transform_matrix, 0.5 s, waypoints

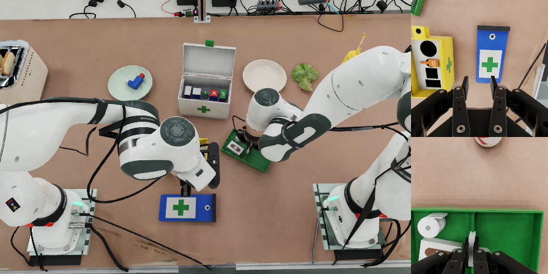R 222 -178 37, -1 0 -100, -50 -86 0, 9. L 36 59 210, 0 0 -100, -100 1 0, 40. Camera -231 7 1070, 44 -1 -90, -3 -100 0
right matrix: 0.863 -0.505 -0.008 0.222 -0.505 -0.863 0.000 -0.178 -0.007 0.004 -1.000 0.037; gripper: 0.009
left matrix: -0.007 -1.000 0.002 0.036 -1.000 0.007 0.003 0.059 -0.003 -0.002 -1.000 0.210; gripper: 0.040

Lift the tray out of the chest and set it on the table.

right matrix: 0.859 -0.512 -0.003 0.232 -0.512 -0.859 0.007 -0.164 -0.006 -0.005 -1.000 0.035; gripper: 0.000
left matrix: -0.007 -1.000 0.002 0.035 -1.000 0.007 0.002 0.059 -0.002 -0.002 -1.000 0.210
